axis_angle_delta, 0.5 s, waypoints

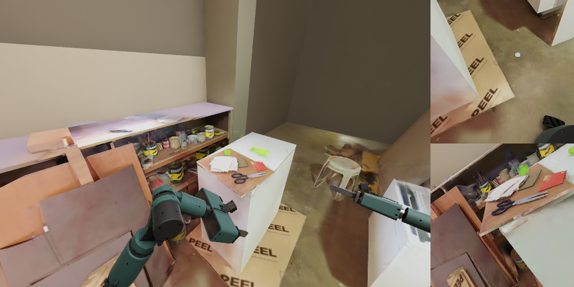R 567 -449 158, 75 66 -9, 53 -67 -53, 86. L 476 -67 104, 28 -67 -69, -93 -38 0, 86. Base. Camera 152 -1 555, 89 0 -45, 0 -100 -1

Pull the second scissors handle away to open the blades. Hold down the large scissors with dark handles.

right position: 0.0 0.0 0.0
left position: 0.0 0.0 0.0; rotation: 0.13 -0.75 -0.65 0.1
base: 2.5 0.2 1.0
